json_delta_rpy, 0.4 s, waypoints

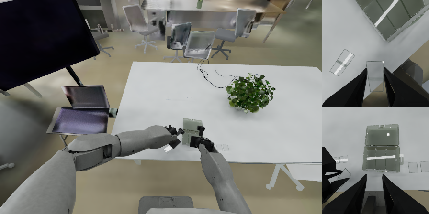R 485 -177 141, 53 4 -85, -14 -98 -13, 38. L 489 -38 73, 7 -17 -98, -77 -63 5, 39. Base. Camera 159 59 956, 60 -1 -80, 0 -100 1

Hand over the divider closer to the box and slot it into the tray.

{"right": {"position": {"x": -7.9, "y": 47.4, "z": 12.3}, "rotation": {"roll": 12.0, "pitch": -3.3, "yaw": 3.3}, "grip": 0.37}, "left": {"position": {"x": 12.2, "y": 2.0, "z": 25.3}, "rotation": {"roll": -10.3, "pitch": 4.7, "yaw": 9.8}, "grip": 0.32}, "base": {"forward": -0.1, "left": -0.1, "turn_left": 0.1}}
